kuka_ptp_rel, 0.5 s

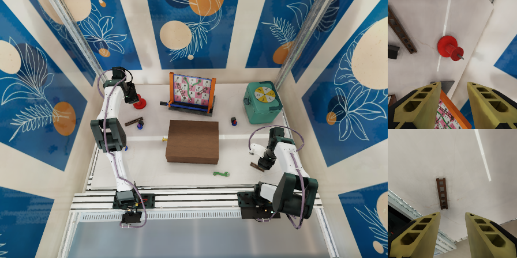R joints -14 69 39 -55 2 -73, 175 -354 61, 5 -4 -100, 85 -52 7, 40. L joints 6 126 118 -51 7 -100, 548 336 166, 52 -6 -85, 83 28 49, 43. Camera -146 7 973, 50 0 -87, -2 -100 -1

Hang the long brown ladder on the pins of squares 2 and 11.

R: PTP_REL {A1 0.08, A2 0.00, A3 0.22, A4 -0.06, A5 0.08, A6 0.12}
R: GRIP(40.1)
L: PTP_REL {A1 2.16, A2 4.03, A3 4.41, A4 -9.39, A5 -1.01, A6 -0.87}
L: GRIP(42.9)
